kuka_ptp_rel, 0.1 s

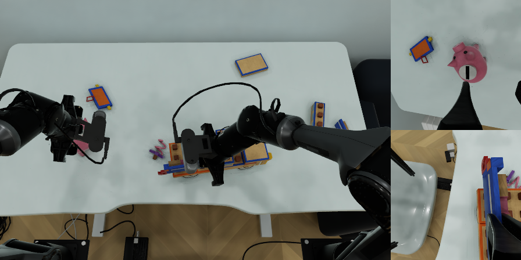R joints 38 106 -53 51 37 -104, 217 -1 147, -8 50 -86, 99 17 1, 6. L joints -10 84 -43 14 39 72, 280 286 188, 24 6 -97, -97 8 -24, 58. Camera -3 6 854, 40 -1 -92, 0 -100 1

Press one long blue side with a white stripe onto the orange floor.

R: PTP_REL {A1 0.07, A2 0.14, A3 0.34, A4 0.56, A5 -0.52, A6 -0.64}
R: GRIP(0.0)
L: GRIP(58.5)
